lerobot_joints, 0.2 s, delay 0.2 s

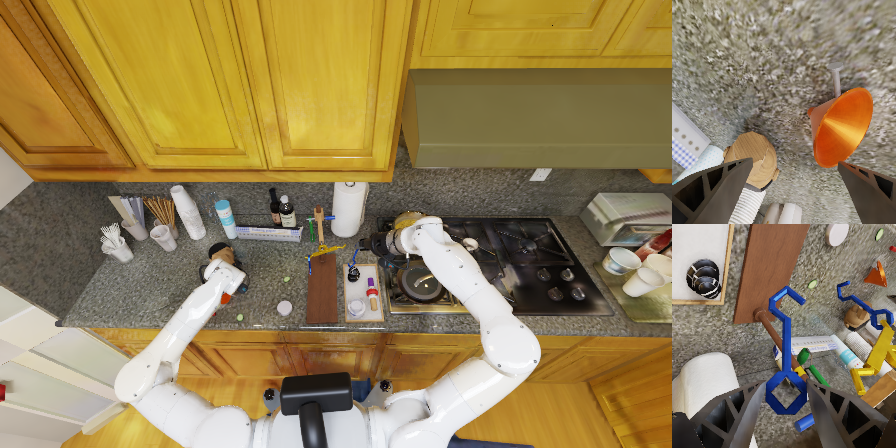R joints 57 -39 -48 -87 -29 -54 1, 540 -153 297, 46 57 -68, -28 82 50, 27. L joints 12 -29 -24 -100 36 2 -89, 548 361 132, 47 31 -83, -79 55 -25, 59. Camera -87 -37 1111, 67 -4 -74, -6 -100 -1
{"right_j1.pos": 56.9, "right_j2.pos": -39.2, "right_j3.pos": -48.1, "right_j4.pos": -86.8, "right_j5.pos": -29.0, "right_j6.pos": -53.7, "right_j7.pos": 0.7, "right_grip.pos": 35, "left_j1.pos": 12.0, "left_j2.pos": -28.6, "left_j3.pos": -23.6, "left_j4.pos": -99.9, "left_j5.pos": 36.0, "left_j6.pos": 2.5, "left_j7.pos": -89.4, "left_grip.pos": 75}

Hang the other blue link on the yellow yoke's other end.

{"right_j1.pos": 52.7, "right_j2.pos": -37.9, "right_j3.pos": -37.3, "right_j4.pos": -85.5, "right_j5.pos": -72.5, "right_j6.pos": -54.7, "right_j7.pos": -31.5, "right_grip.pos": 0, "left_j1.pos": 7.1, "left_j2.pos": -31.0, "left_j3.pos": -18.6, "left_j4.pos": -89.0, "left_j5.pos": 30.8, "left_j6.pos": 8.4, "left_j7.pos": -89.4, "left_grip.pos": 77}
